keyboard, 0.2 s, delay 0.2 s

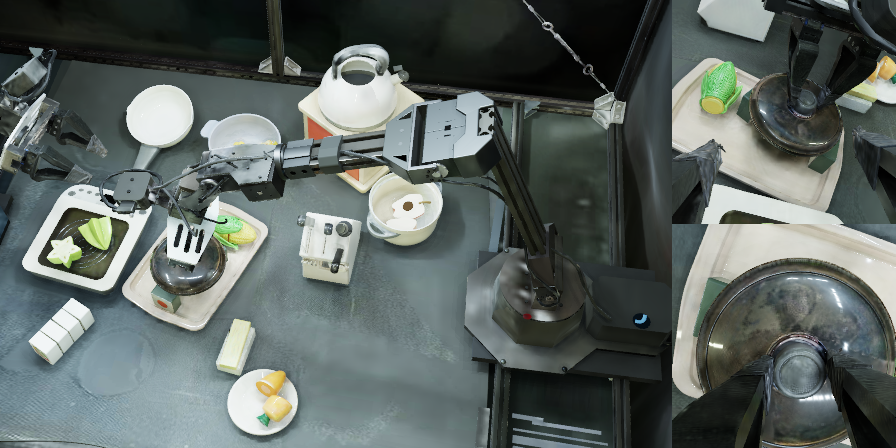R -227 1132 705, -34 94 4, 14 0 99, 25. L -352 1031 791, 91 36 -23, -10 -35 -93, 63. Camera 1219, 0 83 55, 100 0 0

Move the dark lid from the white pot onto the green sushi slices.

R> f5 x25
